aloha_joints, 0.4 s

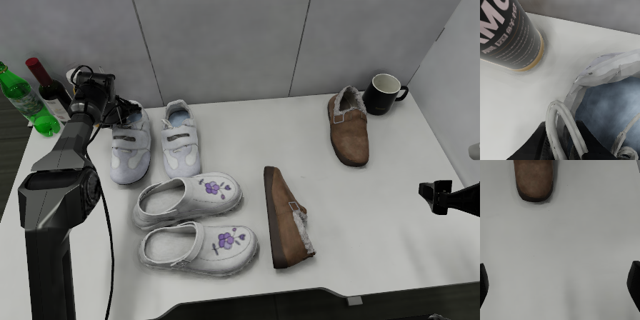R joints -20 51 -41 13 49 -24, 229 -356 243, 63 -3 -78, -7 -100 -1, 101. L joints -1 147 -134 12 62 -19, 586 341 67, 33 18 -93, 26 -96 -9, 17. Camera 26 43 712, 53 -5 -84, -9 -100 0
[-0.012, 2.557, -2.347, 0.206, 1.077, -0.325, 0.17, -0.350, 0.881, -0.710, 0.223, 0.861, -0.411, 1.00]

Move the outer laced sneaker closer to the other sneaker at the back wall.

[-0.020, 2.551, -2.335, 0.210, 1.069, -0.334, 0.00, -0.350, 0.881, -0.710, 0.223, 0.861, -0.411, 1.00]
